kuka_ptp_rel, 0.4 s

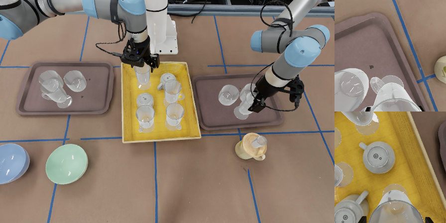R joints 22 -51 110 -105 104 92, 329 -55 137, 0 0 -100, -30 -95 0, 88. L joints -53 -105 -102 -96 -124 -117, 508 408 130, 0 0 -100, 93 -38 0, 73. Camera 852 -8 809, -42 7 -91, 5 100 5

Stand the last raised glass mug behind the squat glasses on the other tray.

R: PTP_REL {A1 -0.15, A2 -0.33, A3 -0.57, A4 0.92, A5 -0.11, A6 0.11}
R: GRIP(87.6)
L: PTP_REL {A1 0.35, A2 0.21, A3 0.62, A4 -1.14, A5 0.21, A6 -0.33}
L: GRIP(87.6)
